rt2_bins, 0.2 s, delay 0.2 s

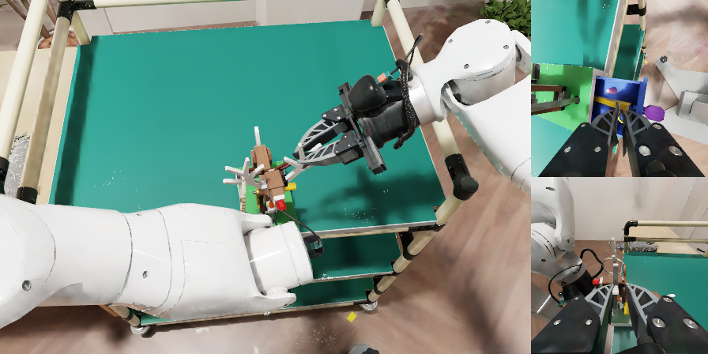R 511 -79 240, -12 86 -50, 99 13 -2, 19. L 434 -29 29, 34 -7 -94, -92 -23 -32, 6. Camera 179 6 746, 51 -5 -86, -9 -100 1

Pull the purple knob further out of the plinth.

0 128 128 128 128 128 128 200 128 128 128 128 128 128 237
